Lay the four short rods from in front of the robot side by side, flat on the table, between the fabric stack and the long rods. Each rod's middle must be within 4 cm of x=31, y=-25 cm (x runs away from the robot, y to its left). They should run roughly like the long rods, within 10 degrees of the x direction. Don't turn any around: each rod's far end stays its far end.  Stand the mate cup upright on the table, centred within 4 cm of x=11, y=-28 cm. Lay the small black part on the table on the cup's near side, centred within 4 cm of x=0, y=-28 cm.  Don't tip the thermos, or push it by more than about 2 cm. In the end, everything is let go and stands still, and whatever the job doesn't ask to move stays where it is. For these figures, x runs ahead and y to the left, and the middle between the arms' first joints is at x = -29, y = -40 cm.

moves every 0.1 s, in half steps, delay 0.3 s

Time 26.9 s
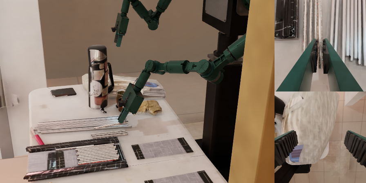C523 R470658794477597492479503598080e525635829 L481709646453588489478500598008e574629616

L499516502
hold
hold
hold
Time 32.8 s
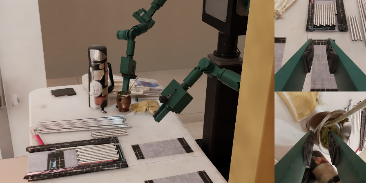C523 R486698710488588454478452415014e518629810 L523681600435574483474499596021e620637564

R500500500500500500486
R502476499
R507450498
R515444481
R524444465
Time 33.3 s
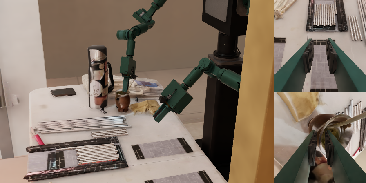C523 R487698710489589455478454414014e517629810 L523681600435574483474499596021e620637564

R538466444500498500490
R549484424500494500490
R553492417500494500490
R553496417500496500490
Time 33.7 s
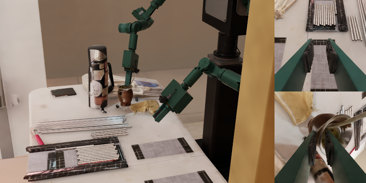C523 R490688705488588455478453414014e516627806 L523681600435574483474499596021e620637564

R554496415498494501490
R556496416498494501490
R553496417
R553496417500496500490
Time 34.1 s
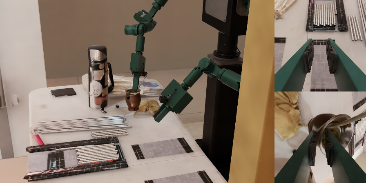C523 R501687689490589455481454413014e520627791 L523681600435574483474499596021e620637564

R549502424498494499490
R545508431
R528526458
R514540477
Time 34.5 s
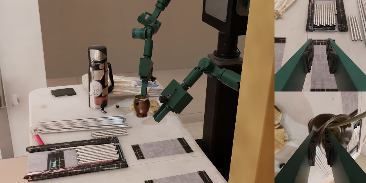C523 R513687671492588454484453413014e527624776 L523681600435574483474499596021e620637564

R506540491
R503530497
R501522498
R500520500
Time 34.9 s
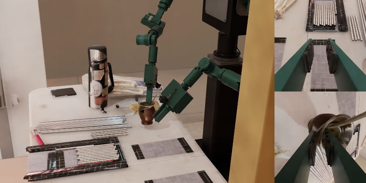C523 R516694665492588454484453413014e532623769 L523681600435574483474499596021e620637564

R501510498
hold
hold
hold
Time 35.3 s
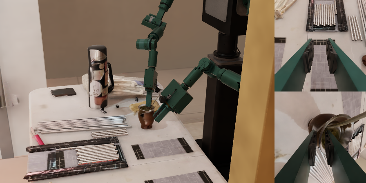C523 R516698665491588453484453413014e533624769 L523681600435574483474499596021e620637564

R500500500500498500514
R500500500500498500513
R500500500500500500509
hold
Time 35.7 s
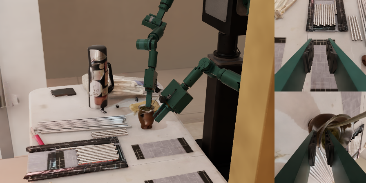C523 R516698665492588453485452413016e533624769 L523681600435574483474499596021e620637564

hold
hold
R501476513
R502452525
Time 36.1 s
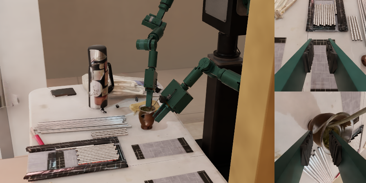C523 R516698664492588453485452413026e533624770 L523681600435574483474499596021e620637564

R499450535502510494500
R497456543503520490500
R495472542506548479500
R495488542507574467500
R495496542508582463500
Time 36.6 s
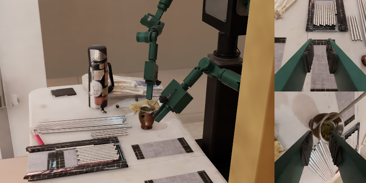C523 R517688669492588453480453414026e531625773 L523681600435574483474499596021e620637564

R495498542506582462500
R494500546507584467500
R491502547508584469500e518510496
R491502547508584471500e516506496
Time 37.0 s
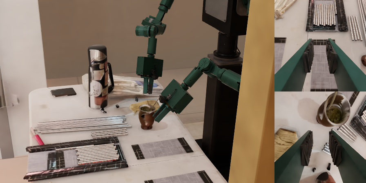C523 R515686679491592463428468438026e534628774 L523681600435574483474499596021e620637564

R489504549507586473500
R489508549509588475500
R489508549510588480500
R489510547509588482500
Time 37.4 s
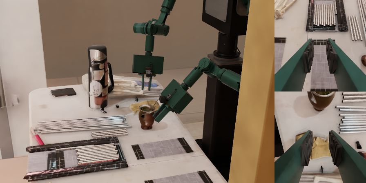C523 R513686690493596474400494504026e539631773 L523681600435574483474499596021e620637564

R489512547509588482500e509502498
R487514548508588486500e502502501
R485516548509588488500
R488520546511588490500
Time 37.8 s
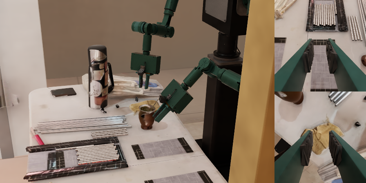C523 R511688698494598484419505559026e544632771 L523681600435574483474499596021e620637564

R489520542510588492500
R489522542512590495500e503498495
R487524540511590497500e497498497
R486528538510588501500
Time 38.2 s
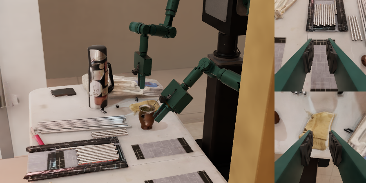C523 R506692710495600496483503598026e547632769 L523681600435574483474499596021e620637564

R486530538512588503500
R491532533513588506500
R490534530512590507500e488490493
R491536525511588511500e481490495
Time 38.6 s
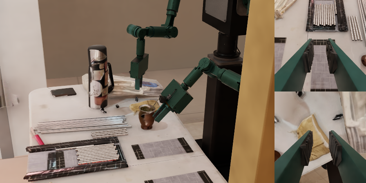C523 R503697717496600506542496591026e548631767 L523681600435574483474499596021e620637564

R486534523513586514500
R491534518513584514500
R492534514511580513500
R495518509506542508500e476486496
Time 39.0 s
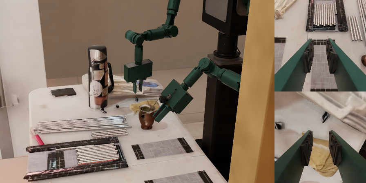C523 R501706725498598519594495535026e548629764 L523681600435574483474499596021e620637564

R498502501502508501500e483498508
hold
hold
hold
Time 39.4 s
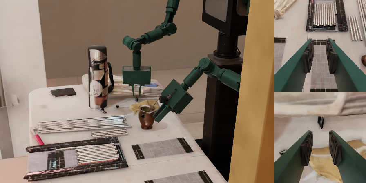C523 R500710726500597523600500501026e546625760 L523681600435574483474499596021e620637564

hold
R499520512
R500540523
R499542527
R500536523e488518530
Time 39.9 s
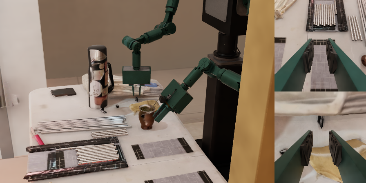C523 R500710726500597523600500501026e545625761 L523681600435574483474499596021e620637564

R499526518e486514527
R498520516
R499516512
R499516512
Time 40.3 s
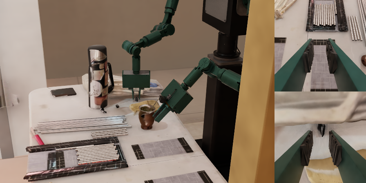C523 R500719732500597524600500500026e543628765 L523681600435574483474499596021e620637564

R500510508
R501504502e495504511
Re494502509
hold
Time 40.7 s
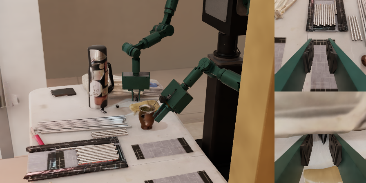C523 R500722734500597524600500500026e543629767 L523681600435574483474499596021e620637564

hold
hold
R500500500500500500473
R500500500500500500473
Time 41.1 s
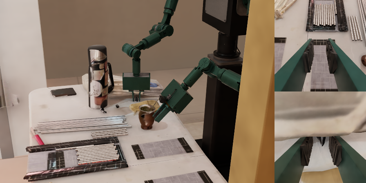C523 R500722734500597523600500501026e542630768 L523681600435574483474499596021e620637564

R500500500500500500482
R500500500500500500485
R498500499500500500485
R500500500500500500485
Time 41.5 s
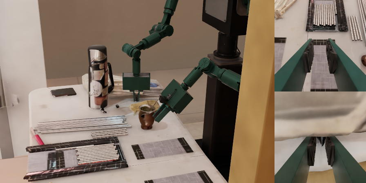C523 R500722734500597523600500501015e542630768 L523681600435574483474499596021e620637564

R499490487
R500480475
R498462470
R500450471
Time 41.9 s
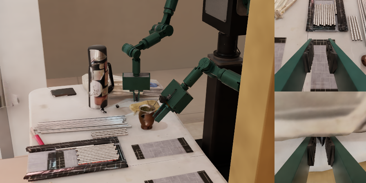C523 R500722734500597524600500500015e542629768 L523681600435574483474499596021e620637564

R498450475
R499452479e487492501
R501472490e488498507
R499492496
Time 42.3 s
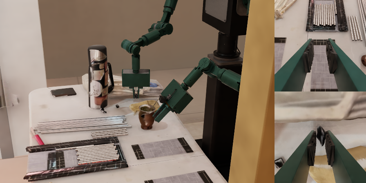C523 R500714729501597524600499500015e541626765 L523681600435574483474499596021e620637564

hold
hold
hold
hold
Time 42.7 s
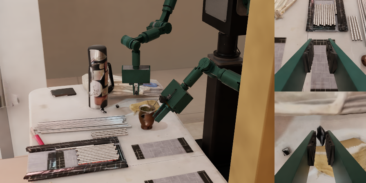C523 R500709726500597523600500501015e540625764 L523681600435574483474499596021e620637564

R518492486496472501490
R534486472490446499490
R546486467488434499490
R547484465488430499490
R547488465488430499490e503526542
R543488462488430499490e491520541
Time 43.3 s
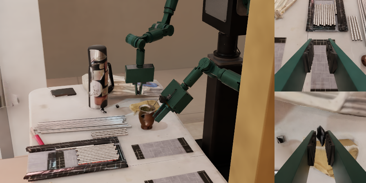C523 R505706720493598516594501533015e543630769 L523681600435574483474499596021e620637564

R541490463487428501490
R542490459487428501490
R543494456489428501490
R545494450490430506490
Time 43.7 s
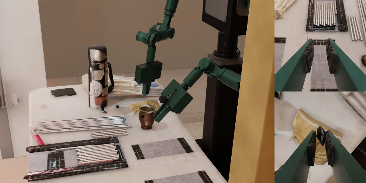C523 R514703713489599504569505572015e545635775 L523681600435574483474499596021e620637564

R550498439492430514490
R552500429495430519490
R551506425494432521490
R548510422494432521490
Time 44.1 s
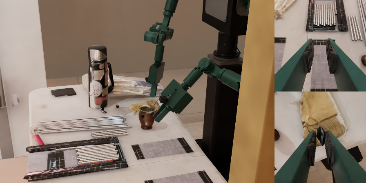C523 R524702703487599490522513597015e545636779 L523681600435574483474499596021e620637564

R548514422494430521490
R547514417494430521490
R544518421494432521490
R541518424494432521490
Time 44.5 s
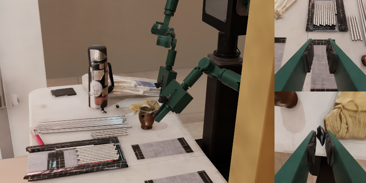C523 R534704688480595477468516594015e546634775 L523681600435574483474499596021e620637564

R530528444496456514490
R519536460497482505490
R509542475
R503542482
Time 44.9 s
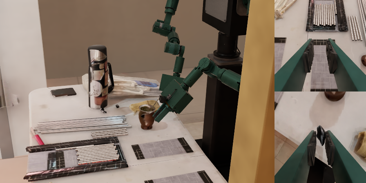C523 R543709672480591464427511567015e547631769 L523681600435574483474499596021e620637564

R503534490
R503524497
R501512498
hold
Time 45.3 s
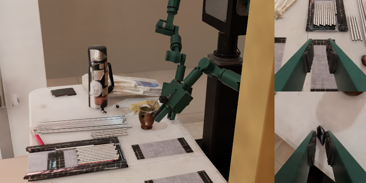C523 R545718667481590462423510563015e551628763 L523681600435574483474499596021e620637564

hold
hold
hold
R500500500500500500514
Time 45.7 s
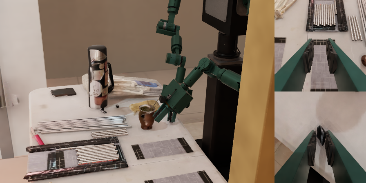C523 R545720667481590462423510563015e552628762 L523681600435574483474499596021e620637564

R500500500500500500512
R500500500500500500508
hold
hold
hold
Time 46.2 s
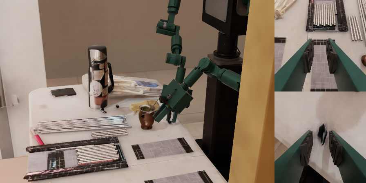C523 R545720667481590462423510563027e552628762 L523681600435574483474499596021e620637564

R502474507
R505446514
R505438526
R500438537
